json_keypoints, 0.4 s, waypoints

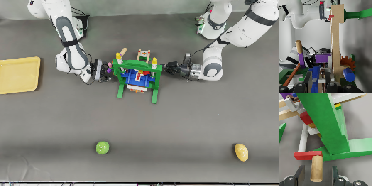R 354 -175 59, -9 75 -66, 93 -18 -33, 43. L 342 142 120, -17 -99 0, 1 0 -100, 22. Camera 827 39 1061, -32 -4 -95, 0 100 -4
{"right": {"points": [364.9, -264.6, 137.4, 325.2, -168.9, 69.1, 383.2, -180.3, 48.3]}, "left": {"points": [363.0, 260.4, 119.4, 342.6, 142.0, 98.8, 342.1, 142.2, 140.6]}}

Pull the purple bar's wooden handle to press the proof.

{"right": {"points": [361.6, -293.3, 171.9, 318.0, -191.7, 115.7, 372.8, -203.8, 86.8]}, "left": {"points": [363.4, 260.7, 120.4, 342.5, 142.5, 99.2, 341.8, 142.6, 141.2]}}
